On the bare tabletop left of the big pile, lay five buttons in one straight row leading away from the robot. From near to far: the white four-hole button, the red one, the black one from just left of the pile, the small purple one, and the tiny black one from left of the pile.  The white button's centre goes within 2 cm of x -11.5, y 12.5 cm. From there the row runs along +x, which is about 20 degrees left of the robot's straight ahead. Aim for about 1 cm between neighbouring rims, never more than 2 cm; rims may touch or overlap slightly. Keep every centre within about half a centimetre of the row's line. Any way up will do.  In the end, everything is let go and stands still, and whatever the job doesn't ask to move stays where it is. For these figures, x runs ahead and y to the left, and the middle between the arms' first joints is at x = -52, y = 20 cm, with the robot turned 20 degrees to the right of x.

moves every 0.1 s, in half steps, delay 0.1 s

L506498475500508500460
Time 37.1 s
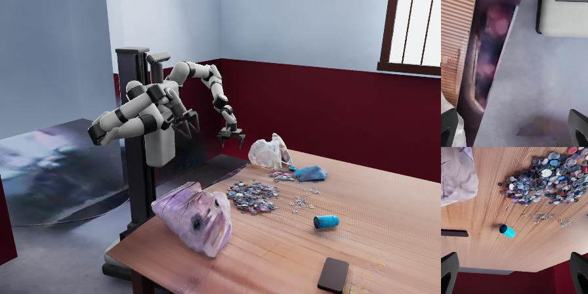C520 R475629634553583481532501595090e381624624 L517679733500600501405499532090e487593801

L512496451497514499460
L519496429497518497460
L520498427497520499475
L522496422497520497491e540508445
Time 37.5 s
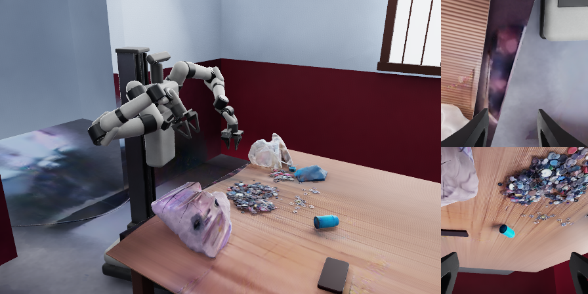C520 R475629634553583481532501595090e381624624 L519679722500600499409500542032e491595796

L514496450497512497500e525498463
L509500450497512499500
L512506440498516501500
L515508424498520501500
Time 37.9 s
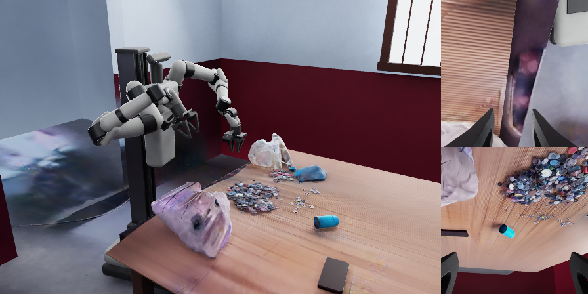C520 R475629634553583481532501595090e381624624 L522679711500600498413501550030e497597788

L511502447499514498500
L514508450499512496500
L519514440497514497500
L521520429497518499500
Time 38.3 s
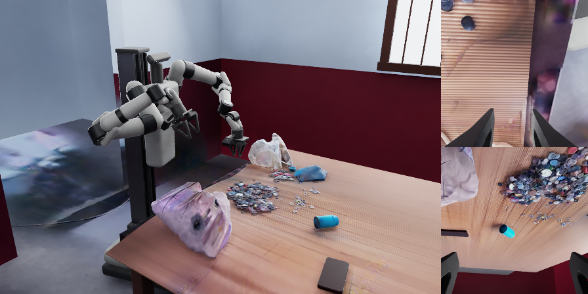C520 R475629634553583481532501595090e381624624 L525681700502600497418503557030e501600780

L506510447497514499500
L507522455497512499500
L512538451497514499500
L515548448497516499500
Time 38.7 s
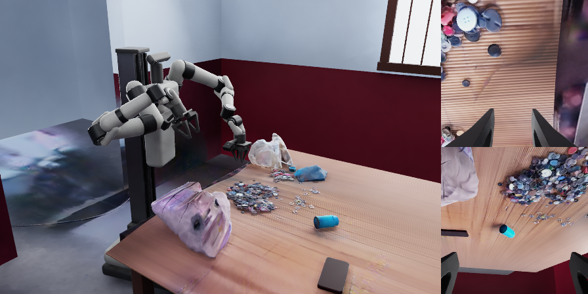C520 R475629634553583481532501595090e381624624 L528685690502600495424505565030e504604772

L504530458498512501500
L504528475498508501500
L505532485499508498500
L504536492499508498500
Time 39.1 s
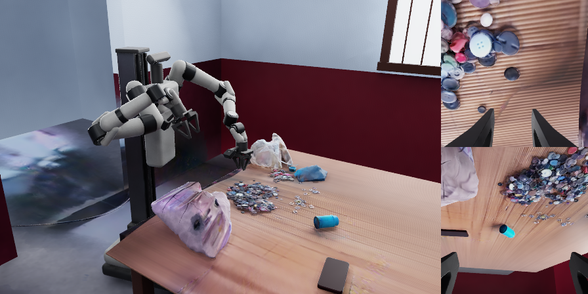C520 R475629634553583481532501595090e381624624 L528691684501600494429505570030e505609767

L501530491497508499500
L500528494
L501524496500504500500
L499518496
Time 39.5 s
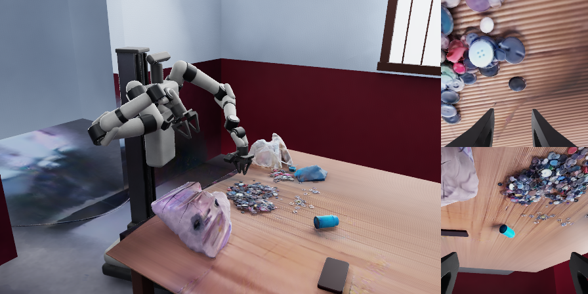C520 R475629634553583481532501595090e381624624 L529695683501600493431506572030e505612766

L499516498
L500516500
L499518503
L498518501
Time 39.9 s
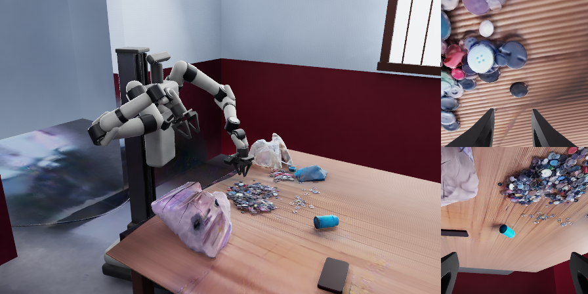C520 R475629634553583481532501595090e381624624 L529697682501600493431506572030e505613765

L498518501
L498512501
L498508501
L500506500
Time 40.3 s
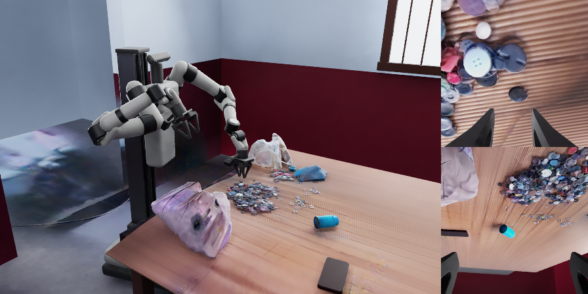C520 R475629634553583481532501595090e381624624 L529699682501600493431506572030e505614765

L500506500
L500506500
L499506503
hold
hold
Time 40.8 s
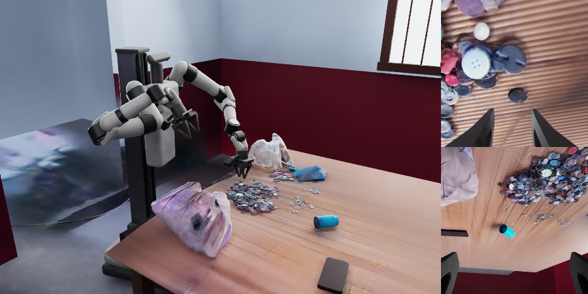C520 R475629634553583481532501595090e381624624 L529699682501600493432506573030e505615765

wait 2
L498504501
L496508501
L494510500
L496508499
L497508499
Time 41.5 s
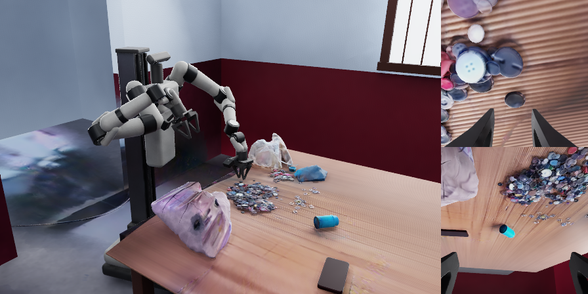C520 R475629634553583481532501595090e381624624 L528701682501600493432506573030e504616764

L500508500
L500510500
L500508500
L500508500
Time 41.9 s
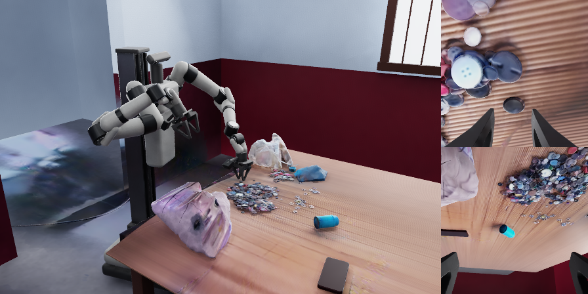C520 R475629634553583481532501595090e381624624 L528703683501600493432506573030e504617764

L499508498
L499510498
L499510498
L499510498
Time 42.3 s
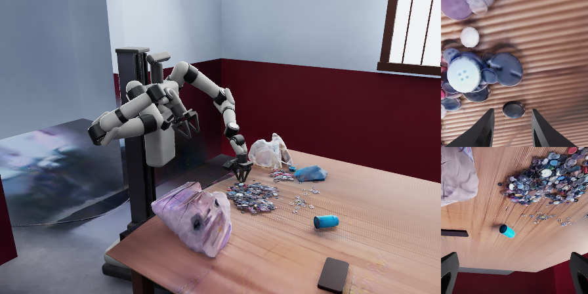C520 R475629634553583481532501595090e381624624 L528705683501600493432506573030e504617764

L497510499
L497508499
L500500500
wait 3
L500500500500500500481
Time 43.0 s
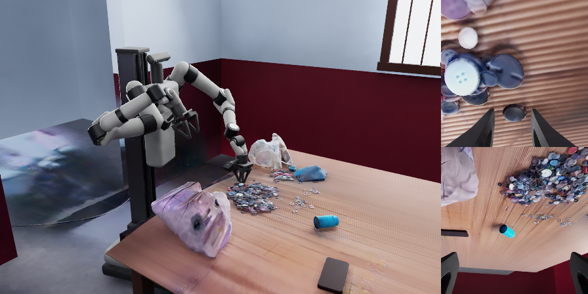C520 R475629634553583481532501595090e381624624 L528705682501600493432506573030e504618763

L500500500500500500481
L500500500500500500490
L500500500500500500494
L500500500500500500494
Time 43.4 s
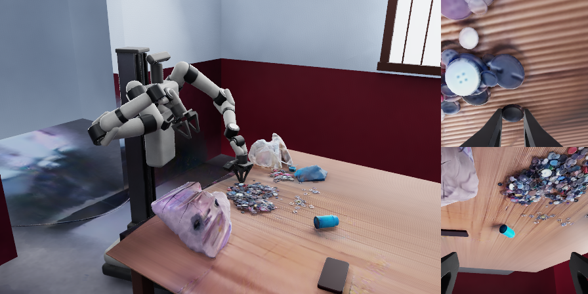C520 R475629634553583481532501595090e381624624 L528705682502600493432506573017e504618764

L500500500500500500494
L500492500500500500504
L500482500
L500470500
L499458498
L503470503
L505486502
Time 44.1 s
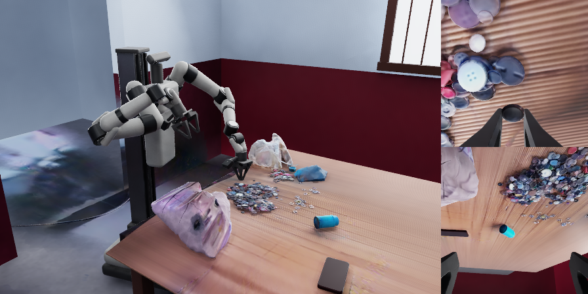C520 R475629634553583481532501595090e381624624 L528700681502600492433507574017e504616764

L503494501
L501494502
L501494502
L501494502
L501496502
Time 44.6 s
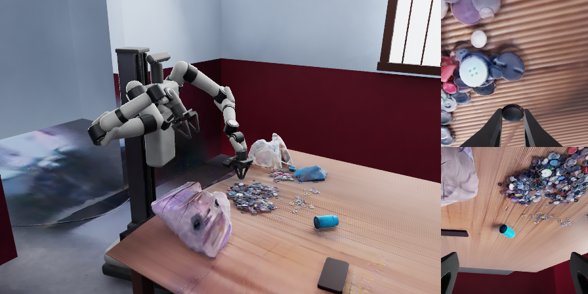C520 R475629634553583481532501595090e381624624 L528700682502600493433506574017e504615764

hold
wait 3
L520496514501510497500
L539492526502520495500
L559496540504526492500
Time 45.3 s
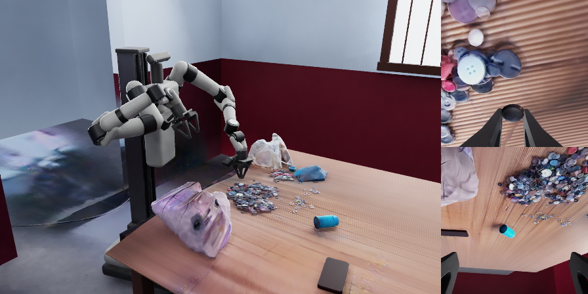C520 R475629634553583481532501595090e381624624 L529699683501600493438506578017e504614766

L570500547505524492500
L563502543504522492500
L541500525502514495500
L532506518502512495500
